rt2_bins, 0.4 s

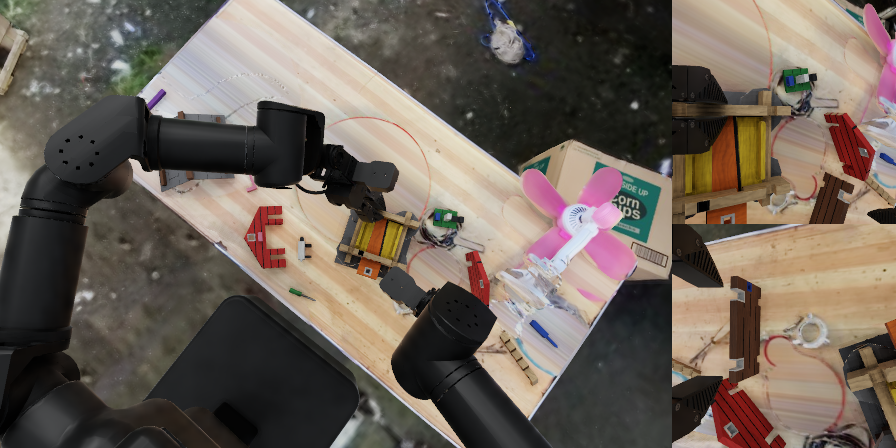R 430 -227 135, 0 -27 -96, 100 -3 1, 91. L 545 33 111, 17 -47 -87, -94 -34 0, 12. Camera 342 -12 985, 14 11 -98, 62 -78 0

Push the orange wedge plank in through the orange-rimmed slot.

0 128 125 119 128 128 128 40 128 128 128 128 128 128 255
